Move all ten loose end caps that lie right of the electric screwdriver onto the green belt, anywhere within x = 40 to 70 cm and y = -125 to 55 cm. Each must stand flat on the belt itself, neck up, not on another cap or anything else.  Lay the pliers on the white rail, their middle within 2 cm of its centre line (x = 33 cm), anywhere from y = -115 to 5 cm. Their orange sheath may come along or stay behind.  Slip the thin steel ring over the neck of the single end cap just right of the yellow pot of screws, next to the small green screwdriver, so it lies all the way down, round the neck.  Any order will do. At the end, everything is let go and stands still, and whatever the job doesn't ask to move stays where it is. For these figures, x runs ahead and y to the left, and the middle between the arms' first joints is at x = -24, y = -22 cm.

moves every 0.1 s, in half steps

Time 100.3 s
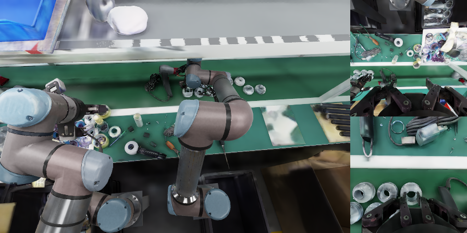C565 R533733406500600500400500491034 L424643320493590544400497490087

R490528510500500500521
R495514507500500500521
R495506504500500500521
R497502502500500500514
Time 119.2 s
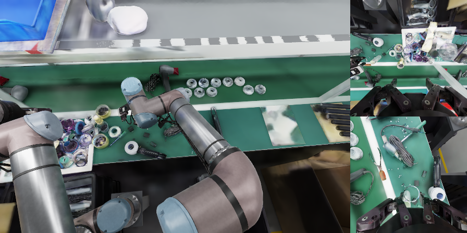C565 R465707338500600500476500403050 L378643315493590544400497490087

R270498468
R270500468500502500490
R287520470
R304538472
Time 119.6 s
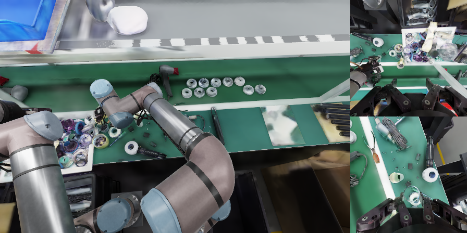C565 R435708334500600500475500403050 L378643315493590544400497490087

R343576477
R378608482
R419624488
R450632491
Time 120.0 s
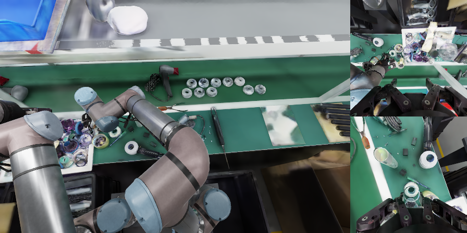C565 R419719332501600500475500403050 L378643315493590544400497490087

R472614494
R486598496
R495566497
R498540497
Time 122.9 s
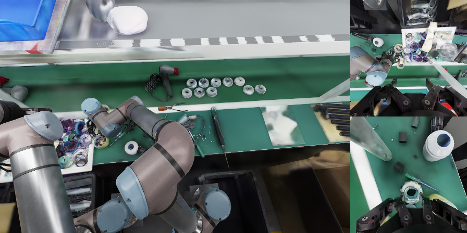C565 R416738332500600500475500403050 L378643315493590544400497490087

R500498500500500500513
R500498500500500500513
R500498500500500500508
hold
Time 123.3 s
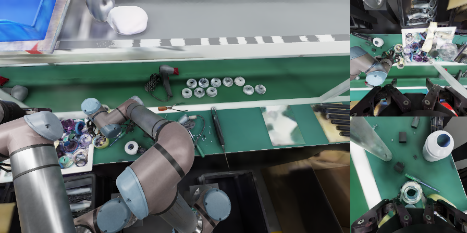C565 R416737332500600500475500403063 L378643315493590544400497490087

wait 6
R498490501
R500482500
R499460498
R499442498
R499422498
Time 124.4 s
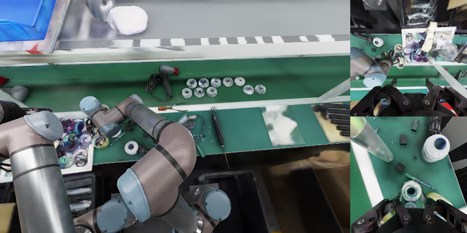C565 R416734332500600500475500403063 L378643315493590544400497490087

R499408498
R500414497
R500424497
R500448497
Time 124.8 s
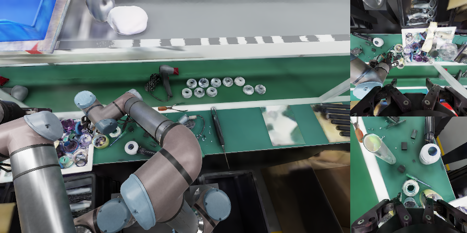C565 R416723332500600500475500403063 L378643315493590544400497490087

R500468497
R500484500
R500492500
hold
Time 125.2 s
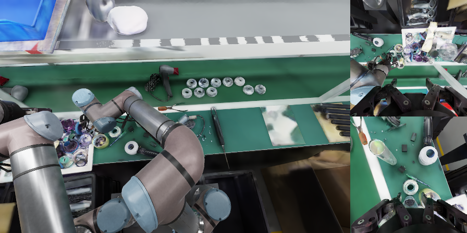C565 R416720332500600500475500403063 L378643315493590544400497490087

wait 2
R500504500
R500504500
R500504500
R500504500
R500504497
R500504497
R500504497
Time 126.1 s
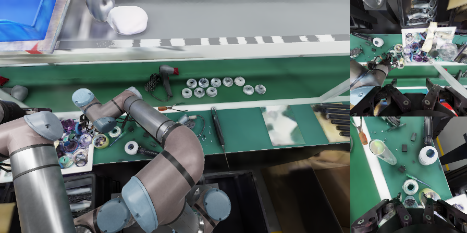C565 R416720332500600500475500403063 L378643315493590544400497490087

hold
hold
hold
hold
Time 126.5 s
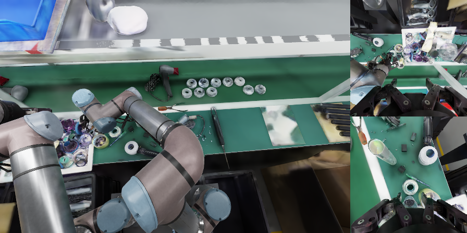C565 R416720332500600500475500403063 L378643315493590544400497490087

hold
hold
hold
hold
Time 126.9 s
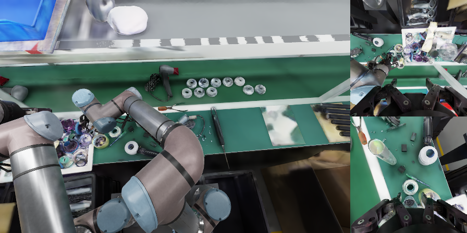C565 R416720332500600500475500403063 L378643315493590544400497490087

hold
hold
hold
hold
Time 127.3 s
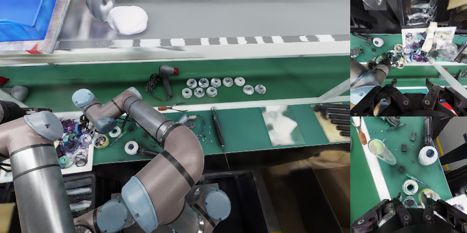C565 R416720332500600500475500403063 L378643315493590544400497490087

done
